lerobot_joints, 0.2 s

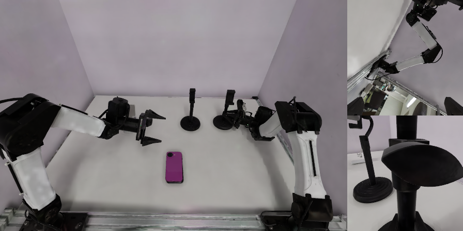R joints -3 144 73 71 -64 0, 522 -270 71, 47 88 0, 88 -47 -1, 16. L joints -29 104 51 32 61 -101, 299 63 171, -4 -98 -18, 49 -18 85, 94. Camera -175 8 661, 75 0 -66, 1 -100 1
{"right_j1.pos": -2.5, "right_j2.pos": 144.2, "right_j3.pos": 72.7, "right_j4.pos": 70.8, "right_j5.pos": -64.2, "right_j6.pos": -0.5, "right_grip.pos": 17, "left_j1.pos": -29.0, "left_j2.pos": 104.2, "left_j3.pos": 51.4, "left_j4.pos": 31.8, "left_j5.pos": 61.1, "left_j6.pos": -101.5, "left_grip.pos": 99}

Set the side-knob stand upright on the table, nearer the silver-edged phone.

{"right_j1.pos": -2.5, "right_j2.pos": 143.9, "right_j3.pos": 72.7, "right_j4.pos": 70.1, "right_j5.pos": -64.2, "right_j6.pos": -0.5, "right_grip.pos": 59, "left_j1.pos": -29.0, "left_j2.pos": 104.2, "left_j3.pos": 51.4, "left_j4.pos": 31.8, "left_j5.pos": 61.1, "left_j6.pos": -101.5, "left_grip.pos": 99}
